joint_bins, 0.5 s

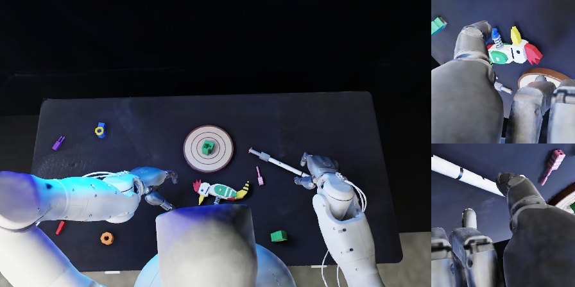R joints 0 -36 85 109 -127 31 -23, 422 -275 56, 12 24 -96, -89 46 0, 41, tips -50 -69 202, -48 -120 202, -26 -75 100, -5 -78 94, 13 -85 83. L joints 135 -35 -78 121 -43 -23 -6, 336 135 113, -26 -35 -90, 96 1 -29, 78, tips -54 54 199, -55 144 199, -25 76 99, -4 79 94, 15 84 84. Camera 67 -8 1231, 36 0 -93, -1 -100 -1

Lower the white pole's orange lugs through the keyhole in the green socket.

131 129 124 121 125 124 132 72 131 122 127 130 134 127 128 128 128 128 128 128 128 128 128 128 128 128 128 128 128 128 212 128 128 128 128 128 128 128 128 128 128 128 128 128 128 128
